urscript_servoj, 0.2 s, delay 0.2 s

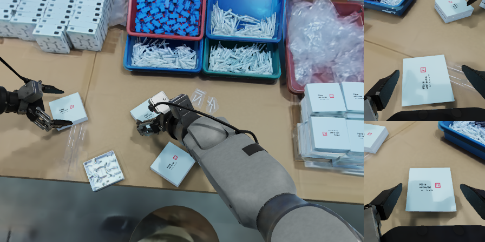R joints -134 -57 68 87 101 -3 -12, 615 -40 44, 41 58 -70, 82 -58 0, 98. L joints -17 -24 68 -95 -68 22 22, 560 188 41, 43 -56 -71, -79 -62 0, 100. Camera 240 -239 852, 41 12 -90, 28 -96 0
servoj([-2.3369, -0.9900, 1.1907, 1.5178, 1.7638, -0.0471, -0.2153]) # right
rq_move(7) # right
servoj([-0.2971, -0.4212, 1.1948, -1.6656, -1.1824, 0.3755, 0.3895]) # left
rq_move(1) # left

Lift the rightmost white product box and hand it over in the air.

servoj([-2.2440, -0.8355, 1.1151, 1.6281, 1.7036, -0.0455, -0.2326]) # right
rq_move(0) # right
servoj([-0.3661, -0.5005, 1.1880, -1.6346, -1.1171, 0.4014, 0.5388]) # left
rq_move(0) # left
